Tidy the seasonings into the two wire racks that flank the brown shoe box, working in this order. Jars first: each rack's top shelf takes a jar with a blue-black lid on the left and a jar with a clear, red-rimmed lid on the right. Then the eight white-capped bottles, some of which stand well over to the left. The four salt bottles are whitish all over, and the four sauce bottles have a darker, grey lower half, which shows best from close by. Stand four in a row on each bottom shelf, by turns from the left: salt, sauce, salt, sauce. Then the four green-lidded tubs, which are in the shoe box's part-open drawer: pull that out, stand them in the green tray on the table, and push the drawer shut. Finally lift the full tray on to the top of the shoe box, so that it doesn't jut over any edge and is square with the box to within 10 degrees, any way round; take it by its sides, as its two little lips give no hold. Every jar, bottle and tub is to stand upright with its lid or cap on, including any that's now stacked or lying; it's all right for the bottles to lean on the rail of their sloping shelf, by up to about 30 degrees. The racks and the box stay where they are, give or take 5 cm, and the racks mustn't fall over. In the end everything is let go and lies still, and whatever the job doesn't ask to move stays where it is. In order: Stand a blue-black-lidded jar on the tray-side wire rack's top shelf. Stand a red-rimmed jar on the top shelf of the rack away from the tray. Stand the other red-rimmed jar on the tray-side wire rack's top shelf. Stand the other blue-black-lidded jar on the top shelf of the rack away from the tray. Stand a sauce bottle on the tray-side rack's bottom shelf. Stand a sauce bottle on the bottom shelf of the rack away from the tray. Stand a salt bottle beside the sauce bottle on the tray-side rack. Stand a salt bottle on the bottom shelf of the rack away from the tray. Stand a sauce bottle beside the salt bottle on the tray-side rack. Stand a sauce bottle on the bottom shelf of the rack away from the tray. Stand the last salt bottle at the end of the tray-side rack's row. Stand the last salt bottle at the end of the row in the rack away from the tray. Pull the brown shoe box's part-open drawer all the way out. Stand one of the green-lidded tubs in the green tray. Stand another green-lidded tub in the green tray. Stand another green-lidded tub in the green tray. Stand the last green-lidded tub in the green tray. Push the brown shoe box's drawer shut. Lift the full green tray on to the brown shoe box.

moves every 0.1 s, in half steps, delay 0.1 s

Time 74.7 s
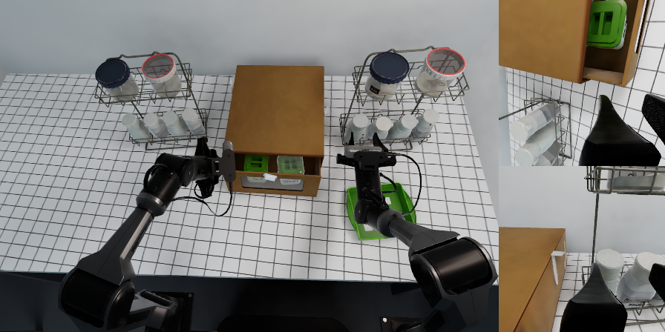C563 R562687365509508599600500491053 L465689346522588543500544410035

L540502481483524492500
L520502492491512496500
L508502500
L505502503
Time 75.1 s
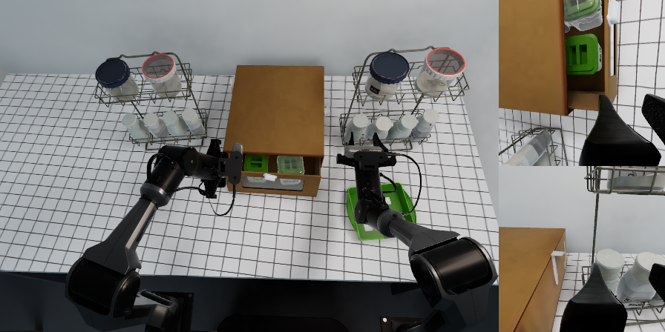C563 R562687365509508599600500491053 L471690342530590531489535407035

L505500503
L503500505
L503500503
hold
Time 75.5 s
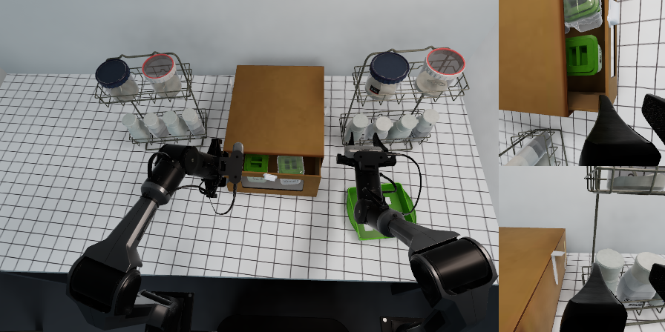C563 R562687365509508599600500491053 L472690343531590530489535407035

hold
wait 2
L506524508
L515546516
L520562521
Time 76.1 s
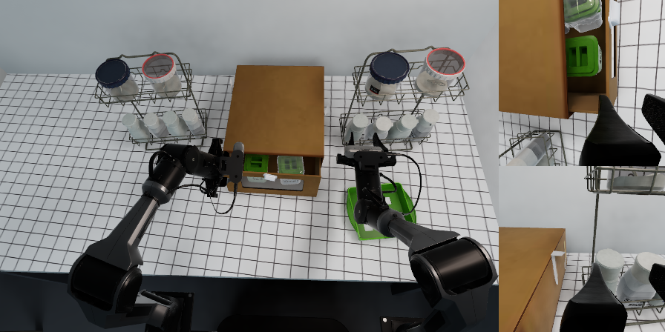C563 R562687365509508599600500491053 L472692344531590529489534407035

L524570522
L521558515
L516544510
L507526489
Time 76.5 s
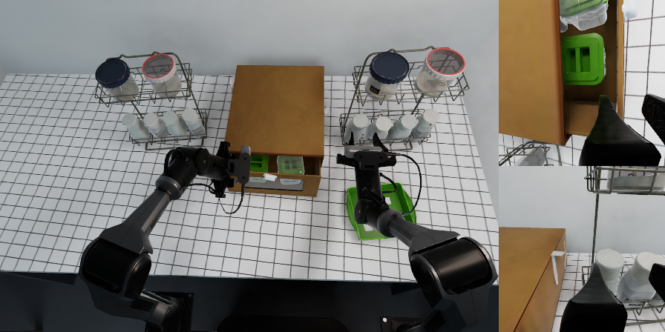C563 R562687365509508599600500491053 L475702346531591529489534406035

L503514472
L497508452
L495498441
L494498431
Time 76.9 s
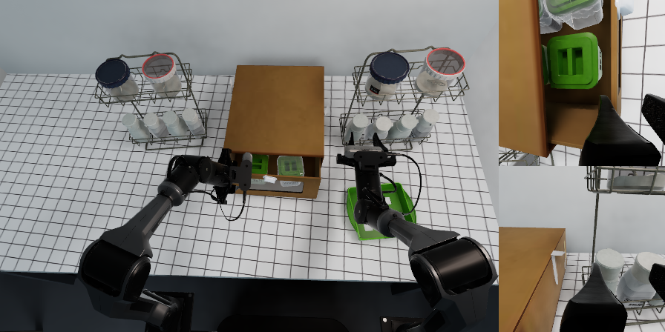C563 R562687365509508599600500491053 L475704341531591529489533406035

L494498429
L494498431
L494498431
L492498430
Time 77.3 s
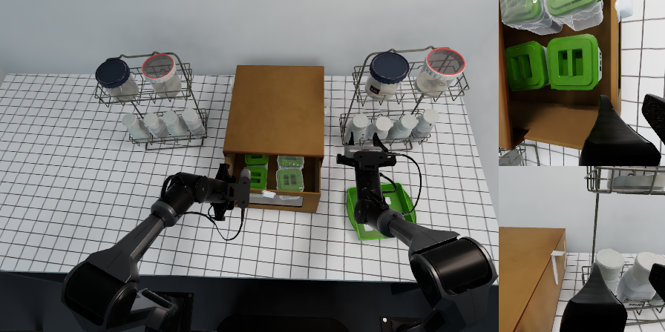C563 R562687365509508599600500491053 L474704329531591529489533406035

L492498430
L491500432
L491500432
L490500436502498499500
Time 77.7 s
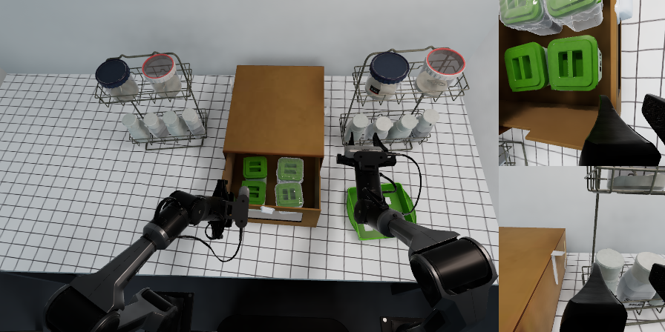C563 R562687365509508599600500491053 L473704318531591529489533406035

L491500440
L493500461
L493502478
L495502488
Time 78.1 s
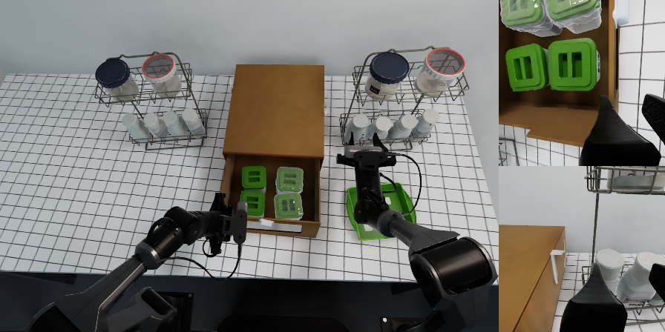C563 R562687365509508599600500491053 L473703312531590530490534407035

L494504492
L494504492
L494504492
L496504493
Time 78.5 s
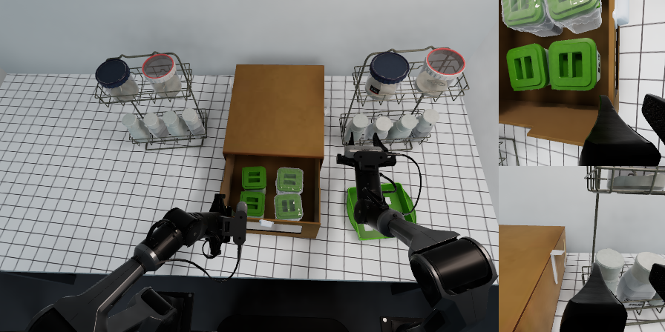C563 R562687365509508599600500491053 L473703311532590530490535407035

L495504495
L497504497
L497504497
L497504497
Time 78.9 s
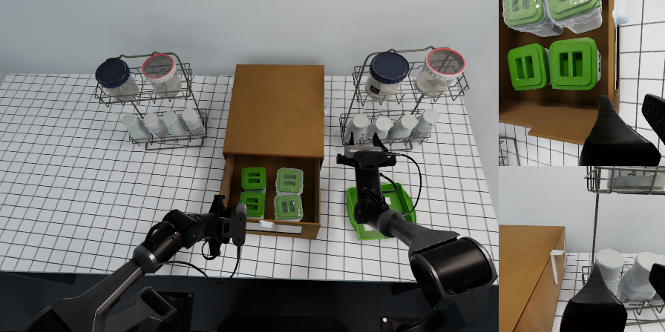C563 R562687365509508599600500491053 L473703311532590531490536407035

L497504497
L499504498
hold
R485500494490488506500
R472500487481476512500
R442502474462462520500
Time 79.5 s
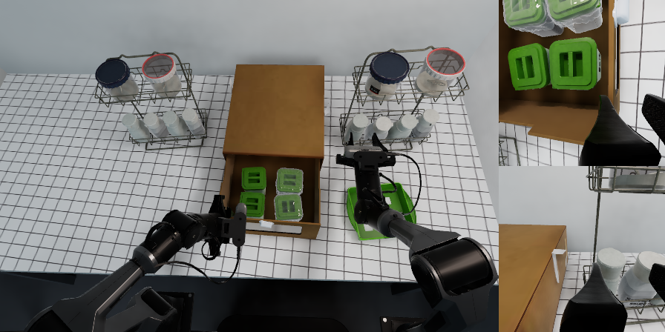C563 R560687365504511599600503495053 L473703311532590531490536407035

R428502465450452521500
R411504450436458520500 L492482492
R404502444428466516500 L485462486
R398504435423478511500 L472440481498494500500
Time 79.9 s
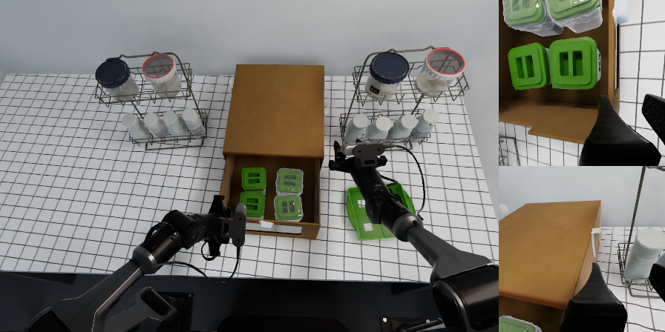C563 R547688358479541589597518515053 L471703309531590530490535407035

R392508427421484506500 L467420482499488496500
R386514418424496490500 L444408495500462484500
R383518413429506477500 L425404505500438473500
R400524419446524467500 L410412514500416467500
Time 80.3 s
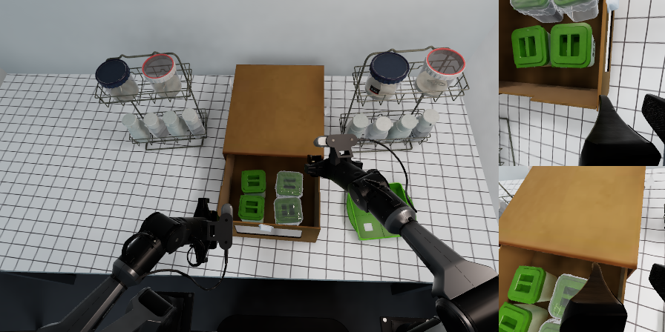C563 R525689346473573563596524513053 L461693306528591531507530405035

R421528426460534460500 L408420515501406463500
R448524442478534464534 L409430520505402462500
R467516455487532470534 L411436522509400463500
R489506475494522480520 L412438524515400464500
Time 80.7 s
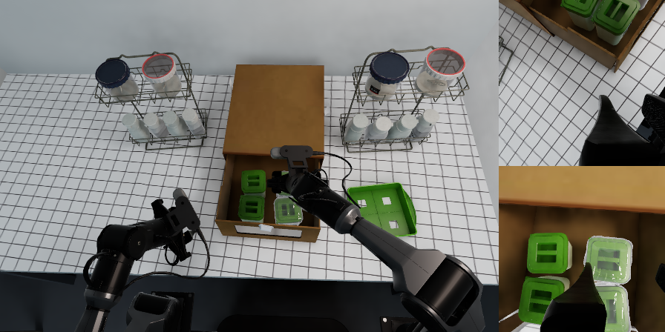C563 R511694335497586550600506496085 L445685306523587543561521424035

R504498491499514487500 L412440526518400467500
R512494501501506494500 L412440526524402469500
R512492503501504496500 L412440526527402472500
R512492503 L419442528533412475500
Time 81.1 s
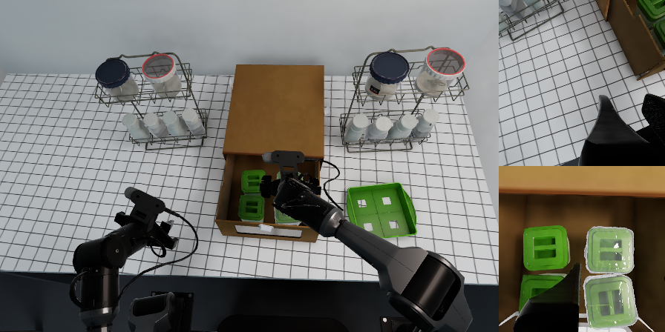C563 R511695334502587550600503491087 L430680308508583556595510471035

R510494502 L425444530534420479500
R507494504 L438450526532438487500
R506496501 L450456521527452490500
R504496501 L467464517521472497500
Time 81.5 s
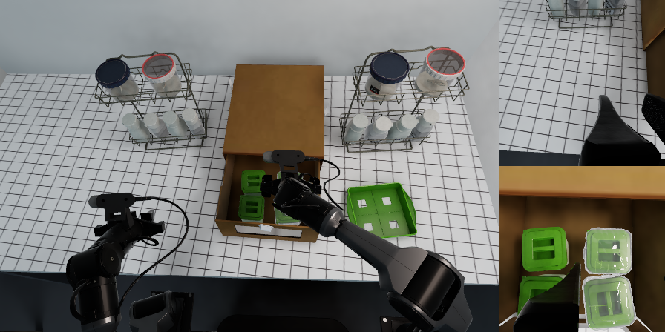C563 R511694334503587550600502491087 L421675310492576565599501510035

L480468514516486500500
L489472512514494503500
L491474512514498503500
L491474512514498503500
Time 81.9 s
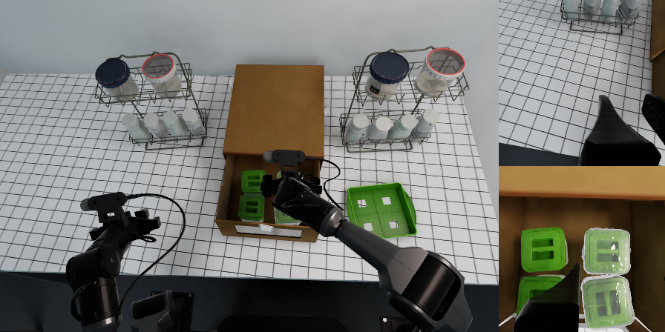C563 R511694334504587550600501490087 L419675310490575566599500516035

L493472513513498505500
L497476512511500505500
L498482508507500504500
L499486504
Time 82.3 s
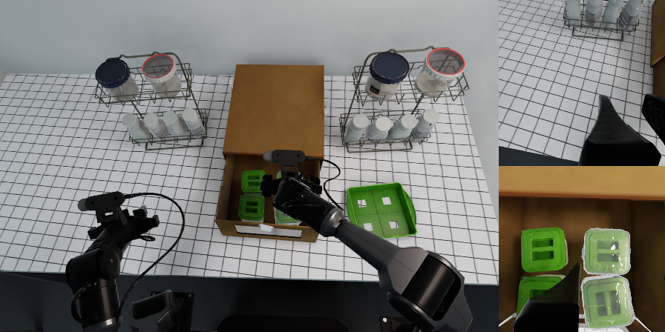C563 R511694334504587550600501490087 L418673311488572568599500517035

L500490502
L500494502
hold
hold
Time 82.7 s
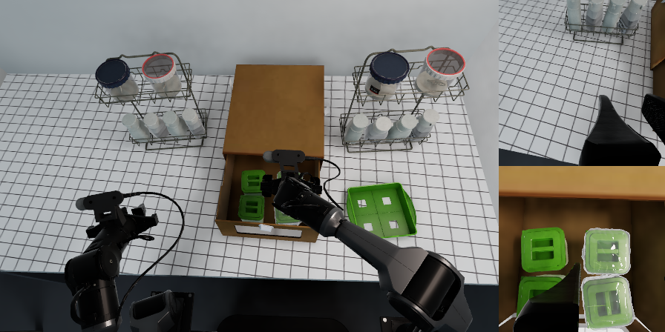C563 R511694334504587550600501490087 L418672311488571570599501517035

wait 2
R500520508
R501542515
R501564521
R498580524499498498500
R497578528
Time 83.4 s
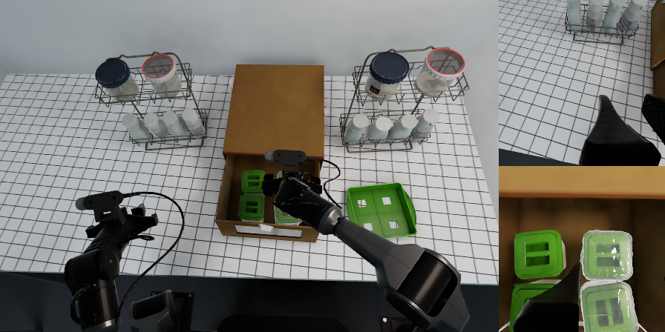C563 R512700337505587550599501489087 L418672311488571570599501517035

R497572530
R497562528
R498556524
R499540514
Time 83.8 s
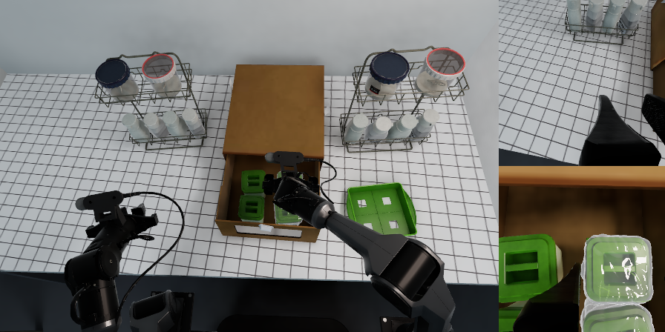C563 R512708341505587550599500489087 L418672311488571570599501517035

R499526506
R498516500
R499514498
R499514498
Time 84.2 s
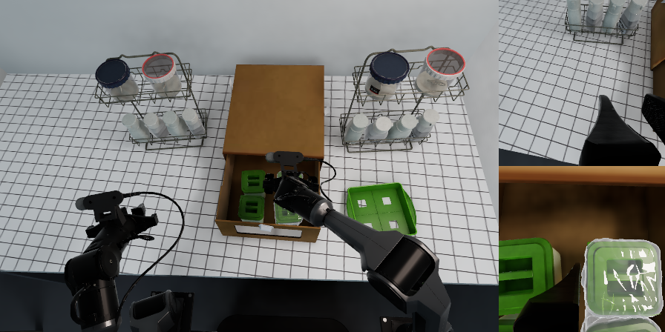C563 R512711342505586550599501489087 L418672311488571570599501517035

R499512498
R499508498500500498460
R500504500500500498460
R498502500500500500460
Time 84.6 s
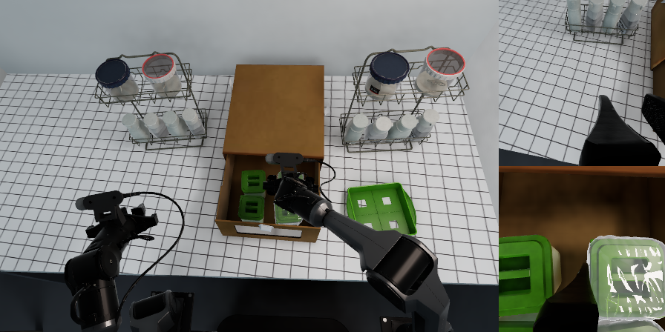C563 R513712342505586550599501489071 L418672311488571570599501517035

R499502498500498500460
R499502498500500500460
R499502498500500500460
R500478498
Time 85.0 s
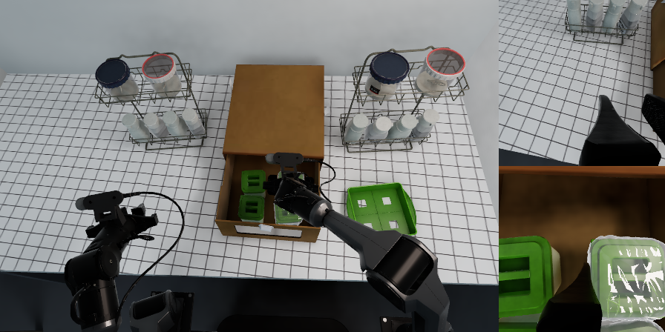C563 R513712342505586550599500489071 L418672311488571570599501517035

R500452500
R506420499502496500490
R508392500505496505490
R519364496507498514490
R529352490506502520490
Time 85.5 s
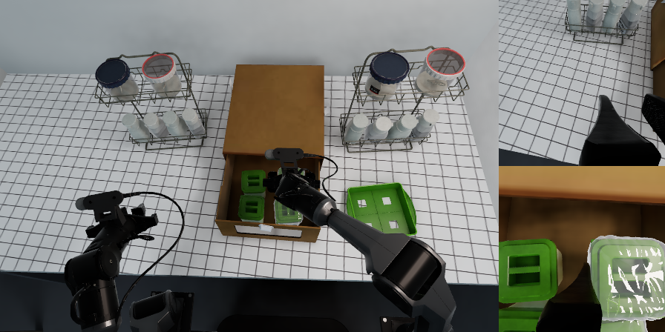C563 R513701342503586551600501493071 L418672311488571570599501517035

R548348487504508528490
R559348483504512534490
R579378486504510528490
R592406487504504519490
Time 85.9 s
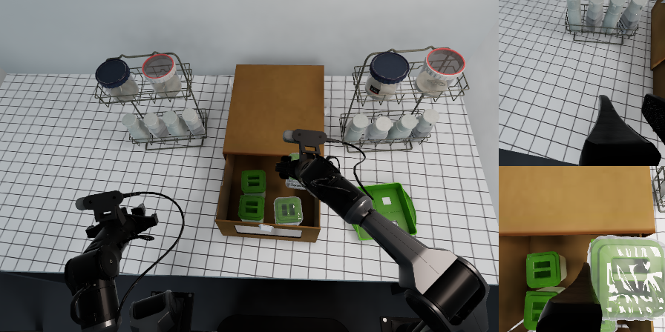C563 R521681341494585553598514488071 L418672311488571570599501517035

R610452485503494505490
R625488482502486492490
R628530481502478484490
R625554484502474482490
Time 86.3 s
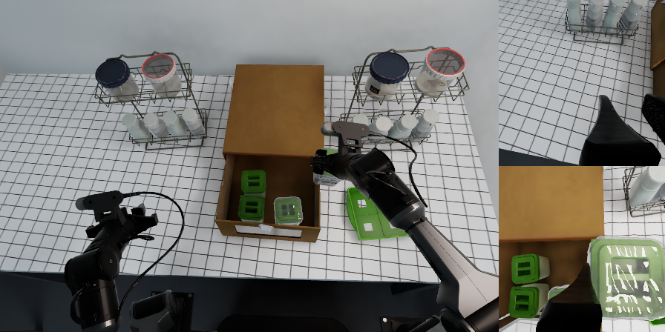C563 R543677338493586551599513491071 L418672311488571570599501517035

R602568485502476484490
R581570488503480486490
R553554494506486491490
R537540501507490496490
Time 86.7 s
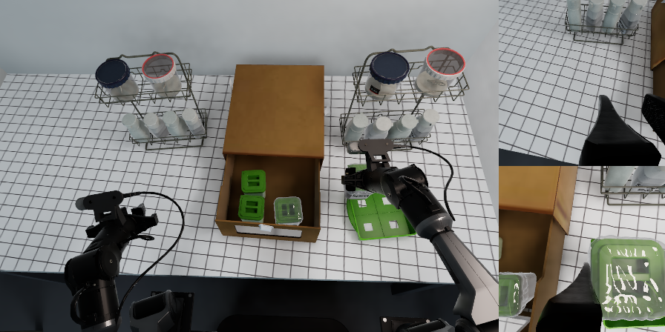C563 R560692334496588547600503503071 L418672311488571570599501517035

R517512506508494500490
R504492507508498502490
R498482510507500504490
R498482508507500504490
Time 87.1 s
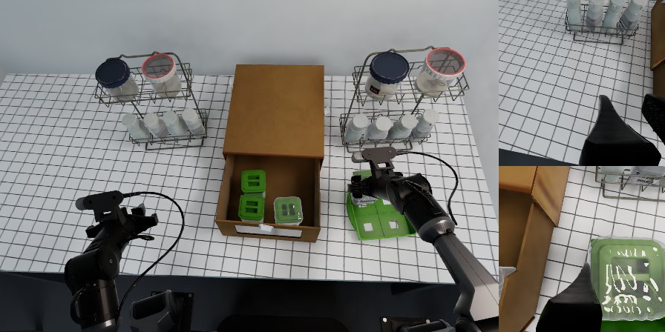C563 R562696333496588547600501506071 L418672311488571570599501517035

R496482507507500504490
R496482507507500504490
R499484506505500503490
R499488506
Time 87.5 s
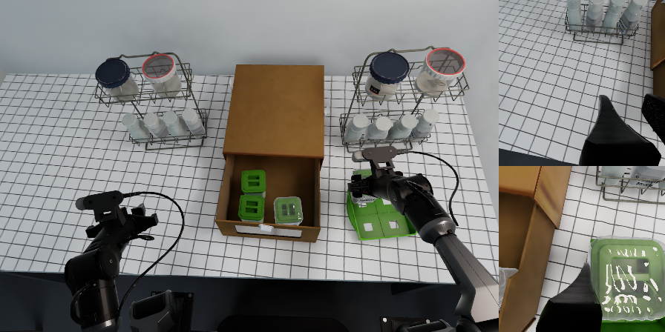C563 R562695334495587549600502506071 L418672311488571570599501517035

R499492504
R499494504
R499494504
R499496504
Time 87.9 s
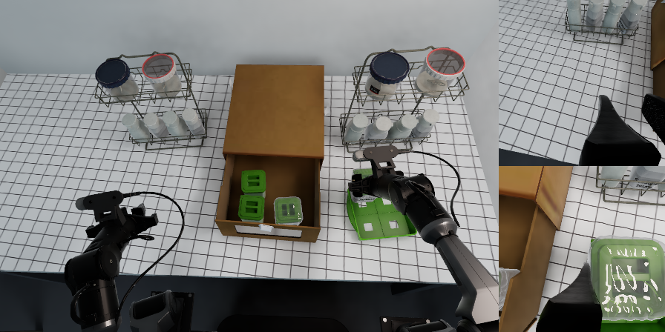C563 R562694334495587550600502506071 L418672311488571570599501517035

hold
hold
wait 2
R509524496500498498490
R520546494501496496490
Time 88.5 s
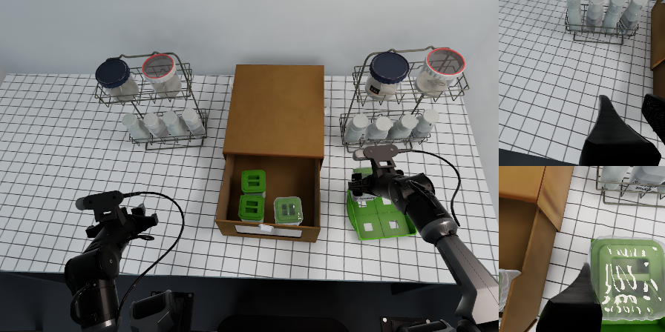C563 R562694335495586551600502506071 L418672311488571570599501517035

R518562492499496496490
R512566491
R506562493
R503558495
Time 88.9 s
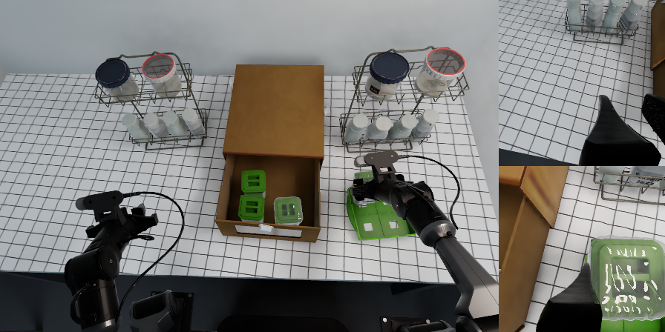C563 R564702334495585552600501508071 L418672311488571570599501517035

R501554494
R501552494
R501550494
R500552492494500499490
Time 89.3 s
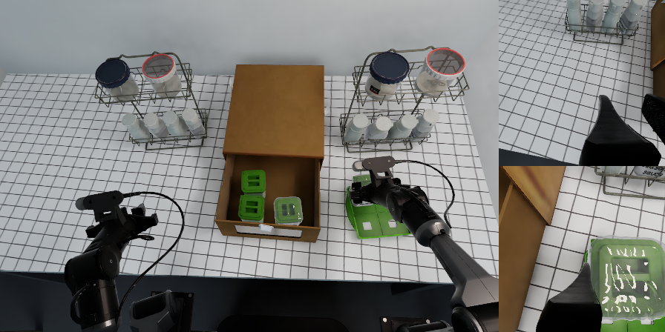C563 R564708335495585552600501508071 L418672311488571570599501517035

R500538490494500499490
R500526490
R500518492
R500516492
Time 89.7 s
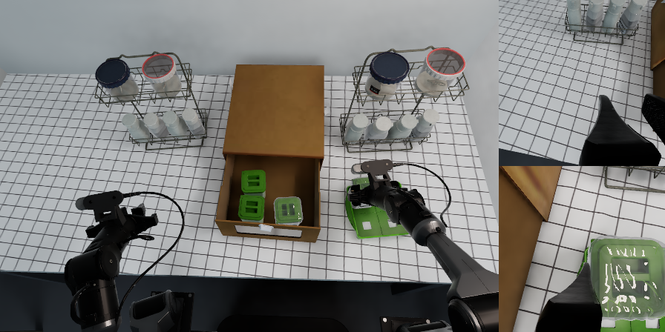C563 R565710335495585552600501508071 L418672311488571570599501517035

R500518490
R500516490
R498514491496500499514
R499510494496500499509
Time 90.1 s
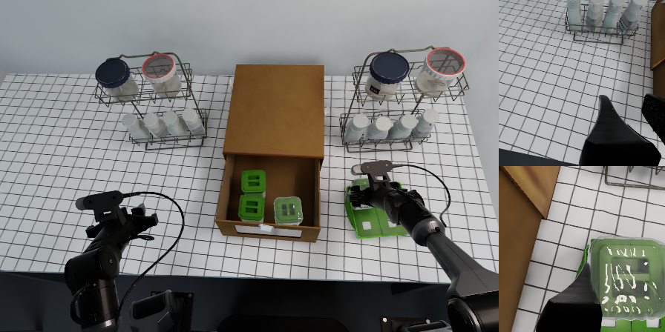C563 R565712334495586551600501508072 L418672311488571570599501517035

R499504498498500500507
R499504496
R499504496
R499504498
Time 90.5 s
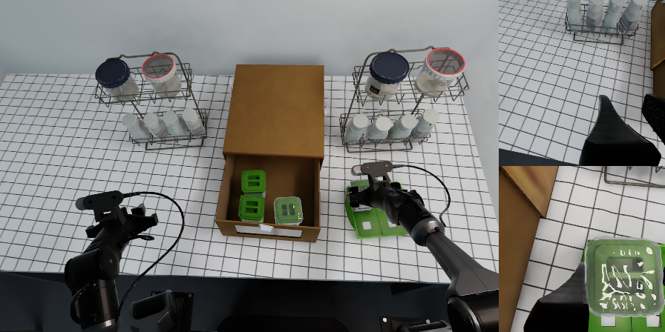C563 R565712334496586551600501507079 L418672311488571570599501517035

R501486488
R501468478
R500450467
R497442462
R475434459496496501500
R452428460493494503500
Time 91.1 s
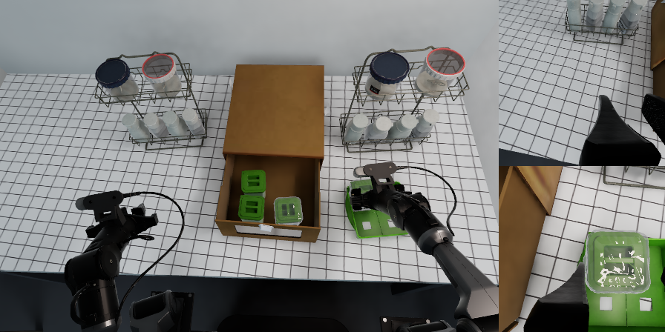C563 R564704329495587550600501508079 L418672311488571570599501517035

R412424463489492504500
R386428463487492503500
R366440466485494503500
R359452469485496503500
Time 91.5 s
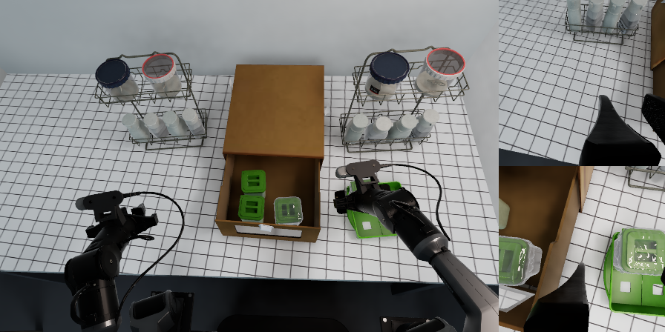C563 R545693323490589545599504515079 L418672311488571570599501517035

R361474471485500503500
R363488472485504505500
R378502475485510505508
R396512479486512505508
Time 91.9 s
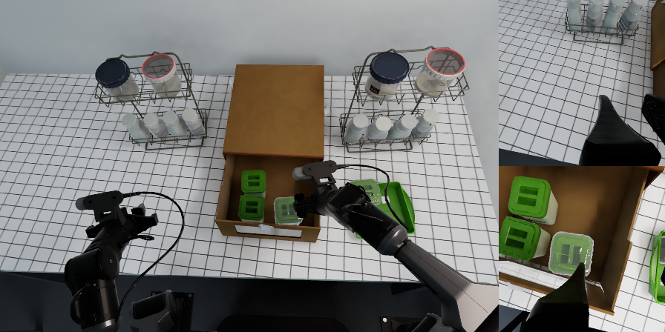C563 R521690319487592537599508515083 L418672311488571570599501517035

R424516484488514505505
R443518489490514506500
R471510493493510503500
R489502495496506501500
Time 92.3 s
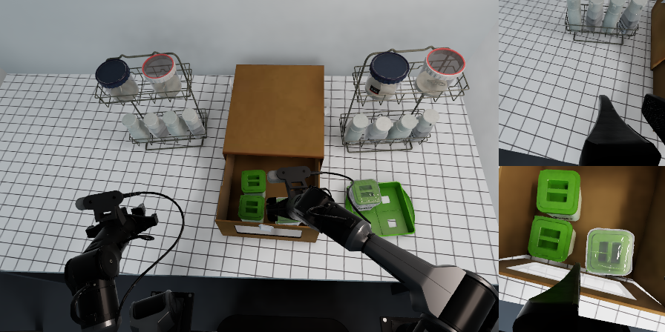C563 R510694317487593533599511507087 L418672311488571570599501517035

R499496498
R500494498
R500494498
R503494497
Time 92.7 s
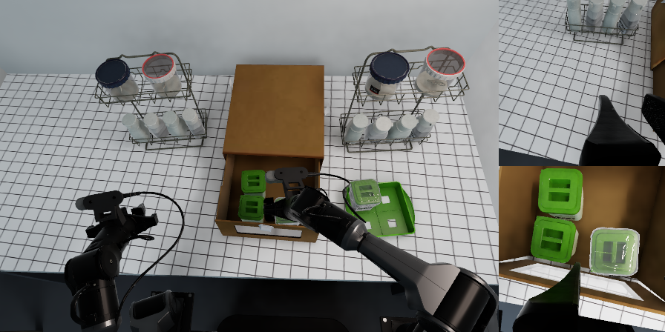C563 R510694317487594533599511507087 L418672311488571570599501517035

R502496499
R500496498
hold
hold
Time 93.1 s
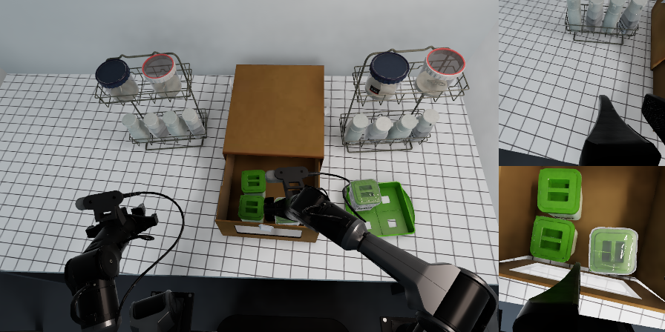C563 R510694317488594533599511506087 L418672311488571570599501517035

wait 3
R501520504499500496500
R500542510496500493500
R499562514492500490500
R499574520493500488500
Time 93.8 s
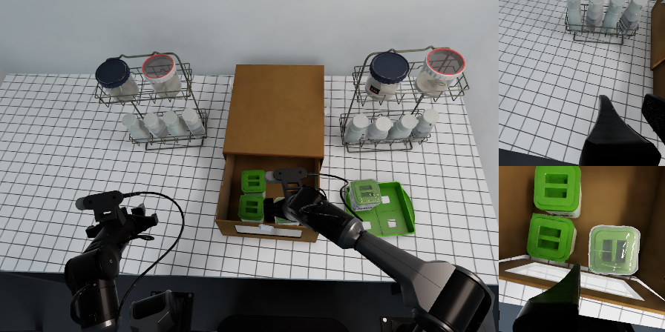C563 R510699317491595529600508506087 L418672311488571570599501517035

R499570522494500490500
R498564524496502493500
R500554525497502493500
R500548525499502494500
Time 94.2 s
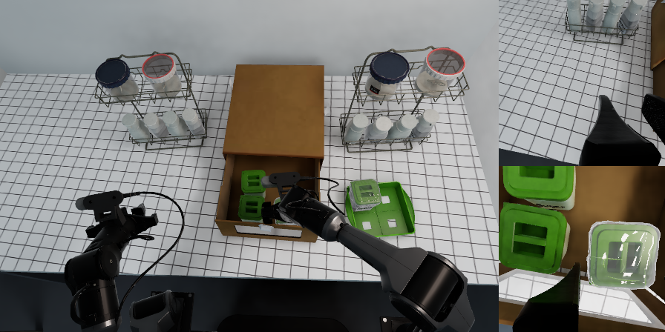C563 R509710319497597524600502505087 L418672311488571570599501517035

R499528520
R500516516
R502508511
R502506509
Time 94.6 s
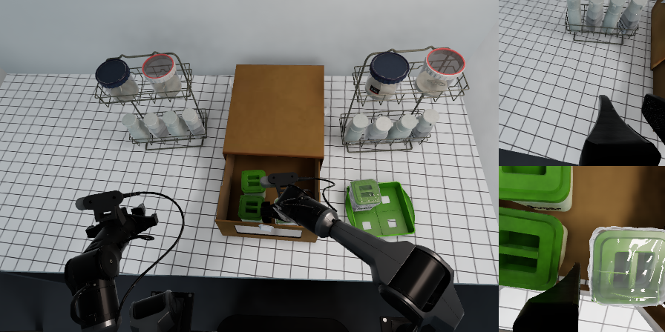C563 R509713320498597523600501504087 L418672311488571570599501517035

R502506509
R502506509
R503504507502498500460
R503502505502498500460
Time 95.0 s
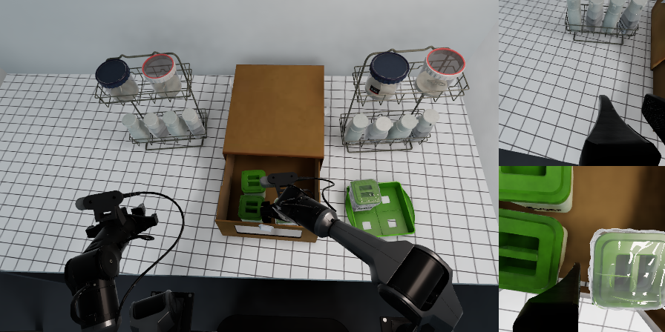C563 R509713321498597524600501504073 L418672311488571570599501517035

R503502503500498500460
R501502502500500500460
R502502500500500500460
R502502500500500500460
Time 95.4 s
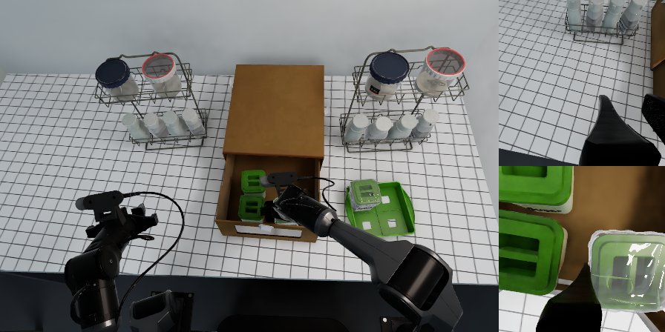C563 R509713321498597524600501505071 L418672311488571570599501517035

R503478503
R503454503
R508420508503508507490
R510388511505516514490
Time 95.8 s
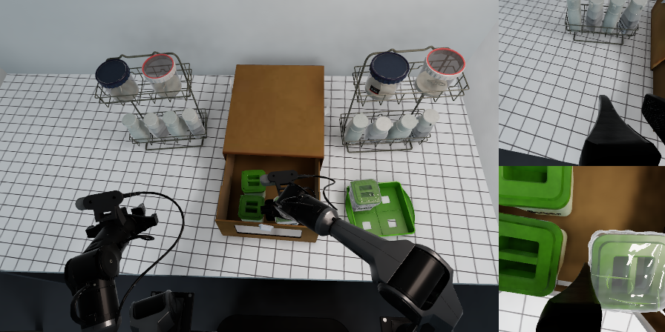C563 R510710323498597525600501505071 L418672311488571570599501517035

R523356516510524527490
R532338520514528536490
R553338521516528539490
R565346520516526537490
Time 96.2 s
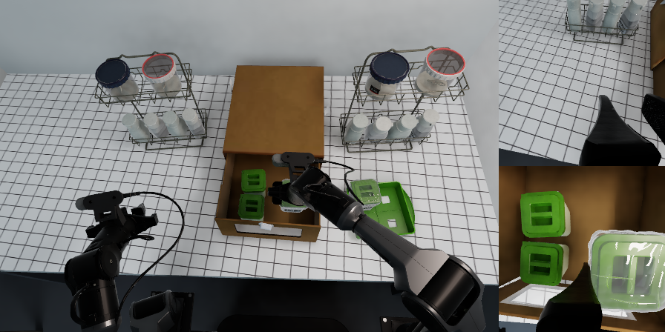C563 R515691327489594532599513493071 L418672311488571570599501517035

R587380516515514522490
R600408513514502510490
R623442511512488493490
R642470509510480482490
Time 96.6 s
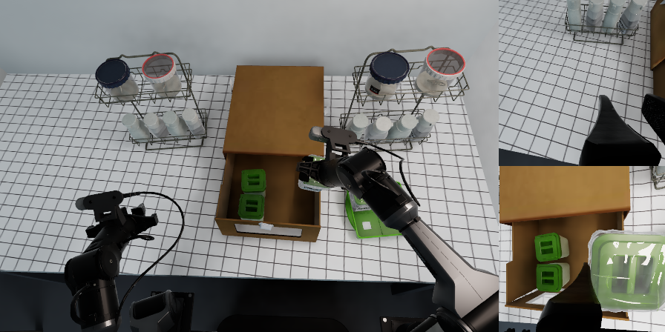C563 R533672332483589543596525488071 L418672311488571570599501517035

R653496505504474472490
R655510504502470467490
R650526501494470466490
R646536500489470467490
